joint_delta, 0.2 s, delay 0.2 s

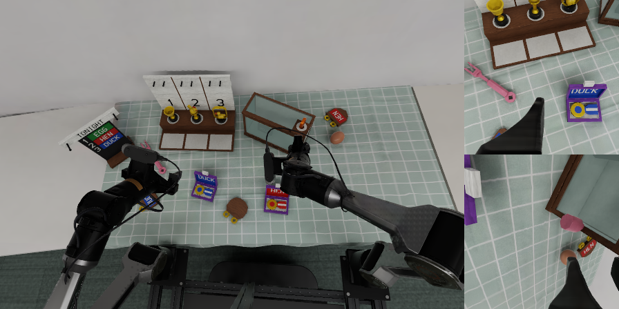R joints 56 89 -57 -43 58 -13, 288 -130 160, 56 -22 -80, 83 5 56, 36. L joints -12 46 -45 1 54 3, 217 245 243, 60 -17 -78, -29 -96 -2, 76. Camera 0 0 850, 39 10 -91, 2 -100 -9

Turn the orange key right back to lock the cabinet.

R485483474512521880498 L506499495491510514501
